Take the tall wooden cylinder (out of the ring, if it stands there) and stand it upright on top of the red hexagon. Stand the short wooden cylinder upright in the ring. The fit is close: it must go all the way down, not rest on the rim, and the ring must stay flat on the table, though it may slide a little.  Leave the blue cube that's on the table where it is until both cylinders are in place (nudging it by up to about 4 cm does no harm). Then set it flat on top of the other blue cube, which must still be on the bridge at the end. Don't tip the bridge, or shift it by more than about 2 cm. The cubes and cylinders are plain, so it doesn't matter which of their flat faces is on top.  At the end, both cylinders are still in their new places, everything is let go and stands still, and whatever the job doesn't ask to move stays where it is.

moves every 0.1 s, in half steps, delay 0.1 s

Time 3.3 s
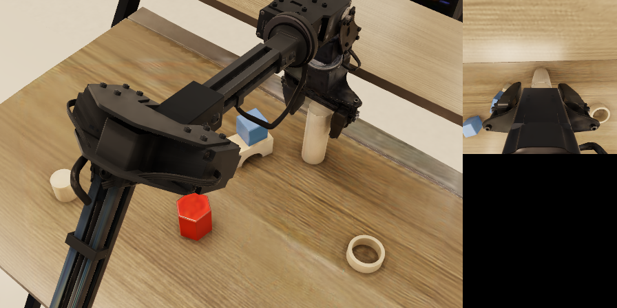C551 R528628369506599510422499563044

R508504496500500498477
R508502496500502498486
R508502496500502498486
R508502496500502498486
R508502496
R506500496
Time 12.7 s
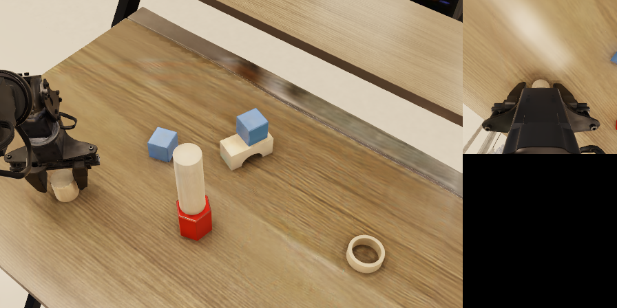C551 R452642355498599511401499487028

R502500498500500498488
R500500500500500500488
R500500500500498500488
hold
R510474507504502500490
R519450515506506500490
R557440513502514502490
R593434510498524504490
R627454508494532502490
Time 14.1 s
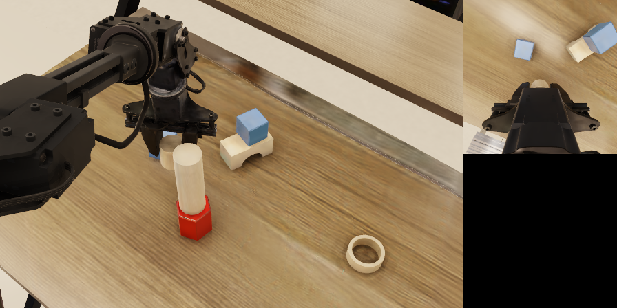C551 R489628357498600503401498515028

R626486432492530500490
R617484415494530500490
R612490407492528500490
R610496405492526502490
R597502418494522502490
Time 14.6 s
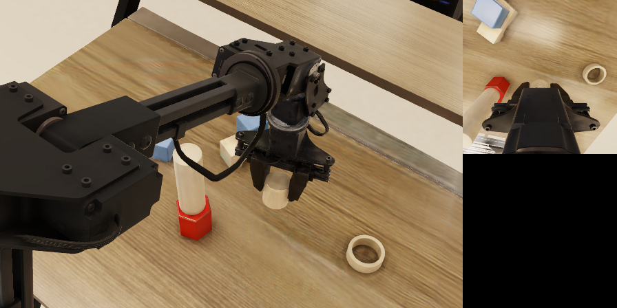C551 R518627340497600497407499537028

R586508431496522500490
R567518452496516502490
R554520467496512502490
R543520483498508500490
R534522492500506498490
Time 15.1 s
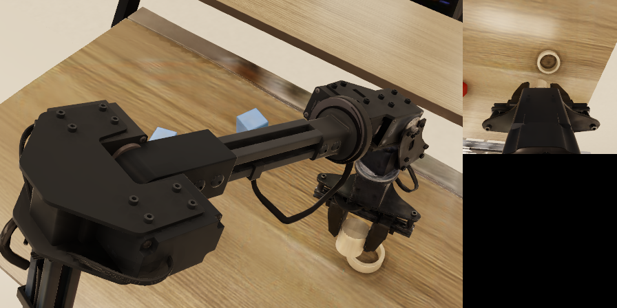C551 R536630328497600495413500549028

R526520498
R518518501498504500490
R511516509
R505516516500498500490
R503508510
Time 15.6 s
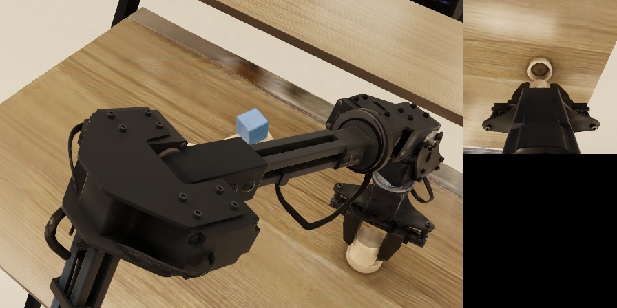C551 R539635329495600493414499550028

R504502504
R502498502
R502498502
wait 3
R505506510
R505512518504502498490
R505514514
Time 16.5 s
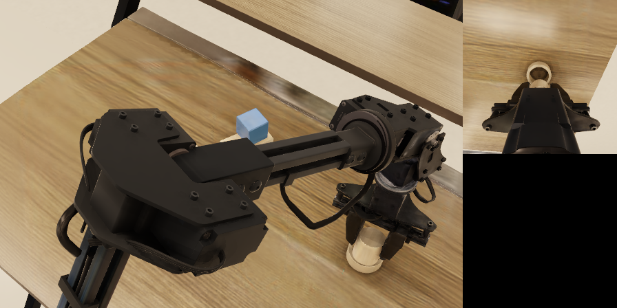C551 R540636331497600494413500550028

R502512508
R504512508
R507512510
R502512498510502495490
R501510486519502489490
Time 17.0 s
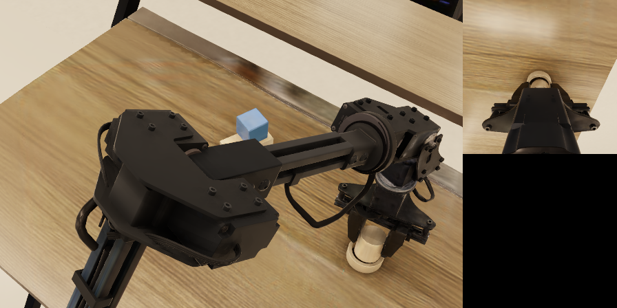C551 R542639334500600498414501550028

R497510482519502491490
R497502488521502489490
R501502488514504493490
R499502488506504498490
R502500494
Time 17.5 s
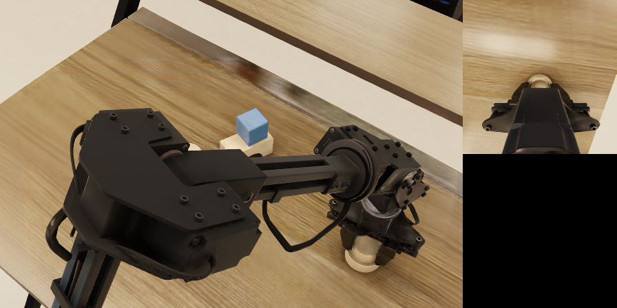C551 R541642332506599510414501550028

R502498494
R502498494
R502498494
R502498496
hold
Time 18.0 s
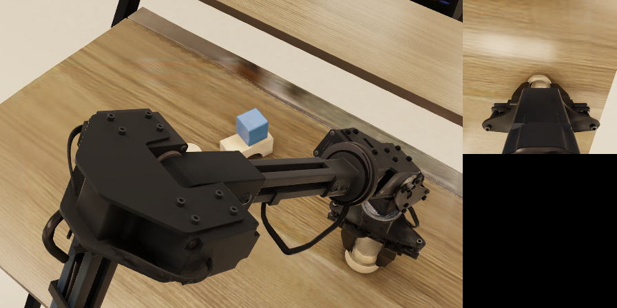C551 R541642332507599511414500551028

hold
hold
hold
R500500500500500500523
R500500500500500500523
R500500500500500500516
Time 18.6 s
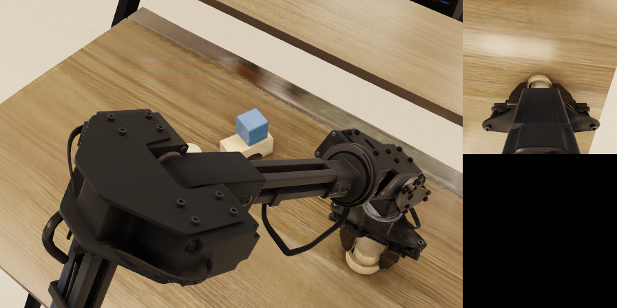C551 R541642332507599511414500551047

hold
hold
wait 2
R506478502502502498500
R510458505502502496500
R489438519500498496500
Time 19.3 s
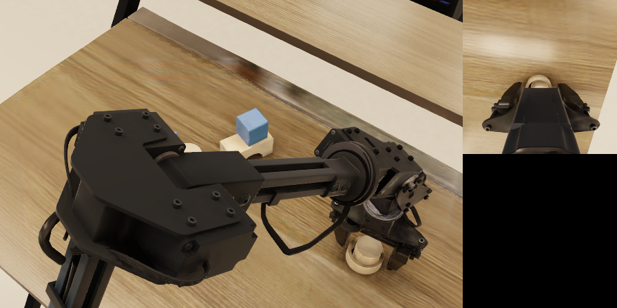C551 R541639332508599512414501551049

R466428530498494500500
R429442545494494502500
R394462563492492504500
R378480572490488505500
R378492572490486505500
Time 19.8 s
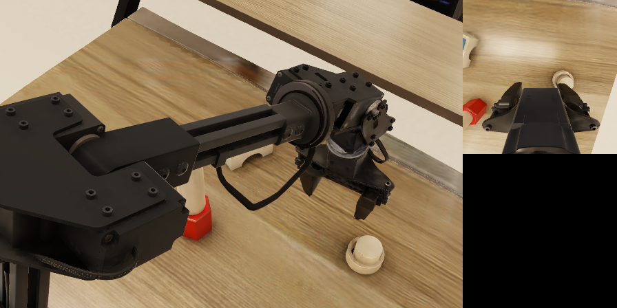C551 R528627341507599511414500551049

R382498575492488504500
R385500577492488502500
R386502575492488500500
R386504575494488502500
R400514560492490502500
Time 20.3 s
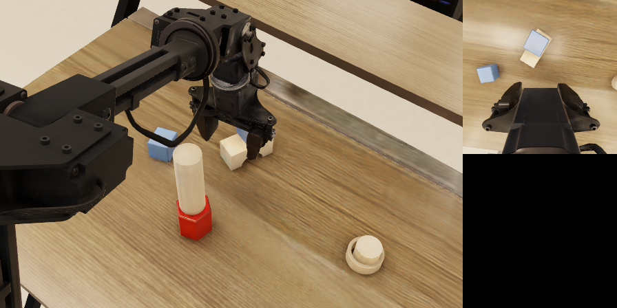C551 R498625361502600507411499546049

R415520549492490500500
R436524540496492500500
R452528533498496502500
R463528522
R473528514
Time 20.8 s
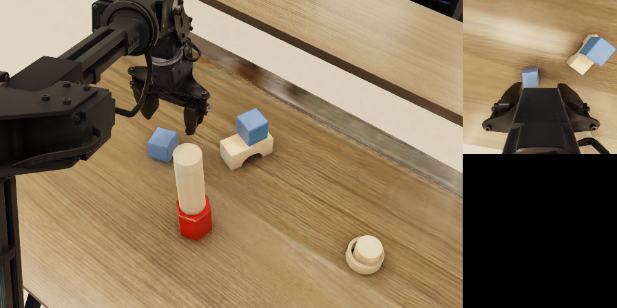C551 R484630369500600504410499543049

R478530505494498500500
R484532503
R490528501
R492526500
R494518500
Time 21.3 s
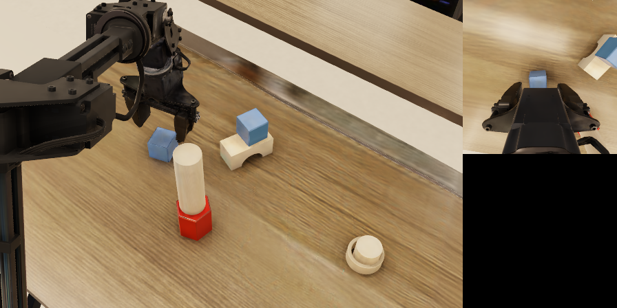C551 R482635371500600503409499542049

R492512498
R492508498
R494506500
R494506500
R494506500
R496506500
R498504500
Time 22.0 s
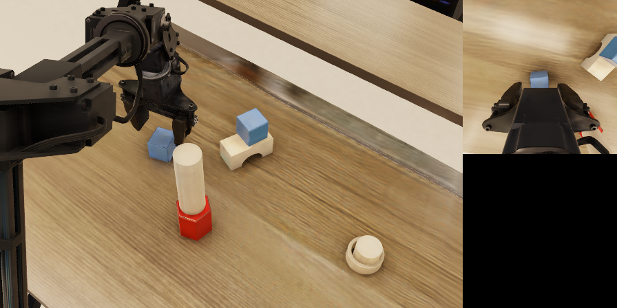C551 R481636371500600502409499542049

hold
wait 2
R500514500498498500500
R500528500498496500500
R500534498
R500530496
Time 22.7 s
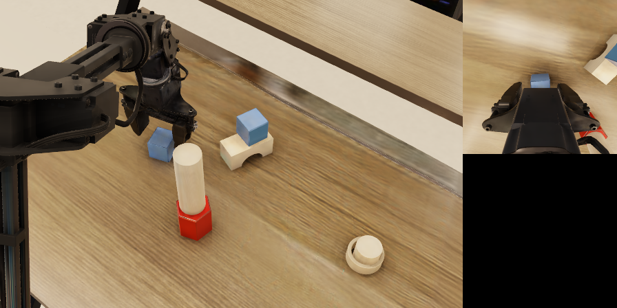C551 R481640371500600502409499542049

R500520498
R500514498
R500508498500498500466
R500502498500498500466
R500500500500500500478
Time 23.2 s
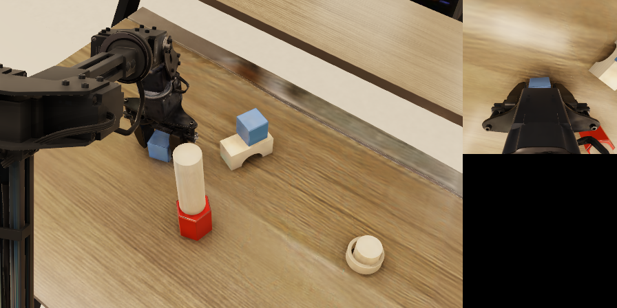C551 R481643371500600502409499542032

R500500500500500500488
R500500500500498500488
R500500500500498500488
R510472505504508500490
R521444513508518500490
R549412509506536498490
R574384503504552498490
R594400500502550498490
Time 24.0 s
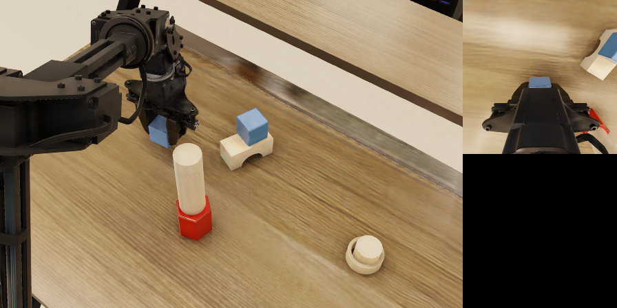C551 R486631372500600503419499559028

R604428496498546500490
R590460490496538500490
R576480493498532500490
R558502492496526500490
R546510495498520500490
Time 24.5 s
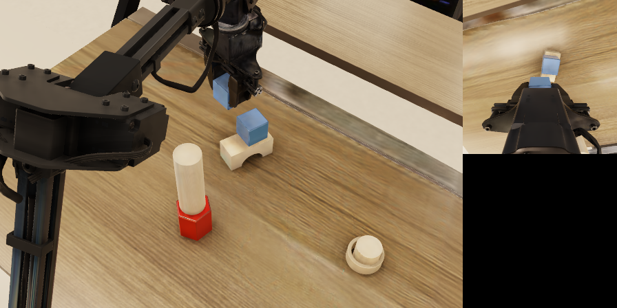C551 R505621372501600503440498580028

R532514496500516500490
R524516501502514500490
R516520497500508500490
R510524493
R506514494
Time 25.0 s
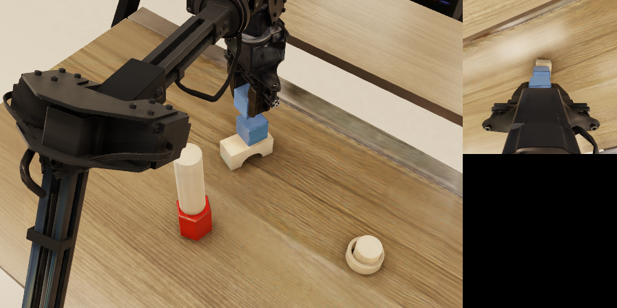C551 R509625372501600502447499584028

R506504494
R506498498
R508498498
R508498498
R508498498
R506498498
hold
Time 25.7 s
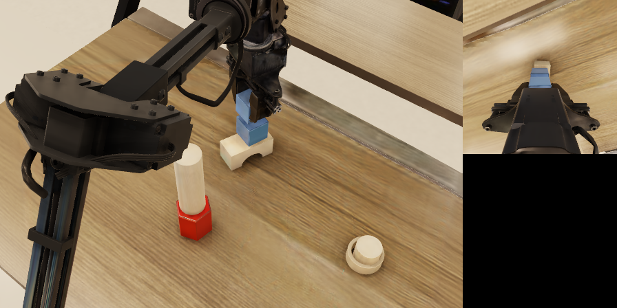C551 R509626371501600502447499585028

hold
hold
R500506500
R500516500
R498516498
R498516498
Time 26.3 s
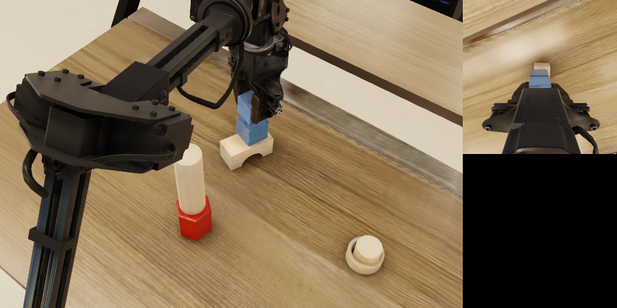C551 R510627371501600502447499585028

R500512500
R500508498
R500506498
R498504498
hold
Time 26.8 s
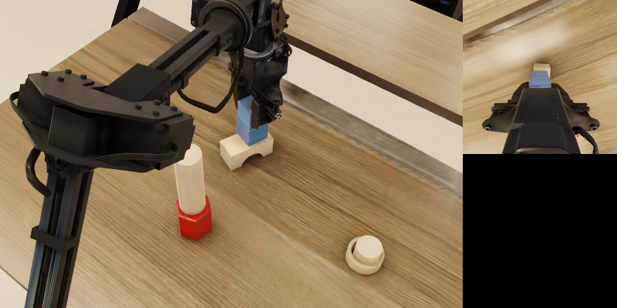C551 R510629371501600502447499585028

hold
R500502500500502502523
R500502500500502502523
R500502500500500500516
hold
hold
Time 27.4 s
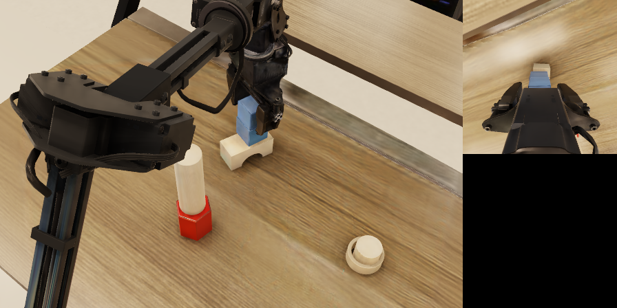C551 R510629371501600502448499585049

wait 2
R502466500
R504434500502500496500
R502422502
R502418502
R502446500
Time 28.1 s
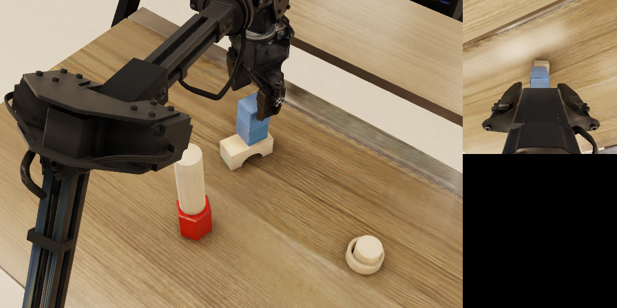C551 R510619372501600502448499585049

R502478498
R502492496
R502492496
R502492498
R502492496
R502494498
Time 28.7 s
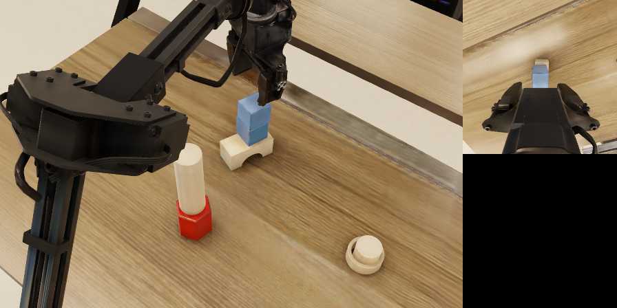C551 R510617371502600503448499585049

R500496500
hold
hold
hold
hold
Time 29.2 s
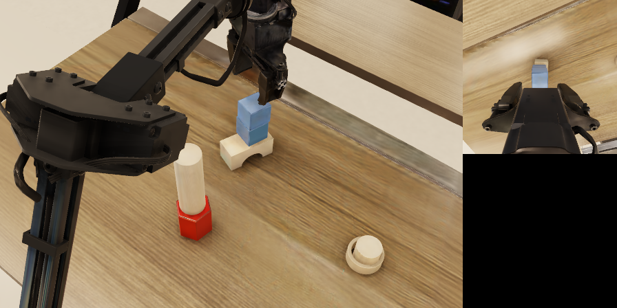C551 R510616371502600503448499585049

hold
hold
hold
hold
hold
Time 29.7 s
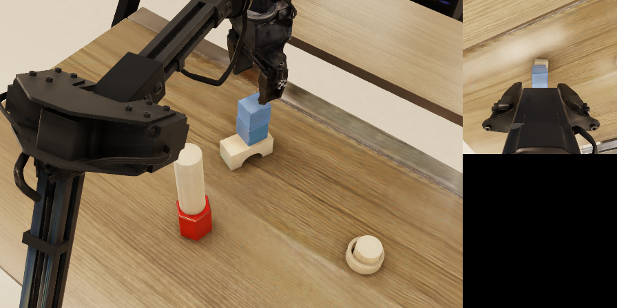C551 R510616371502600503448499585049

hold
hold
hold
hold
hold
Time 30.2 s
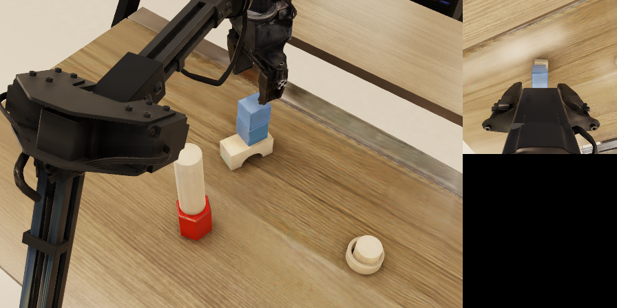C551 R510616371502600503448499585049

done
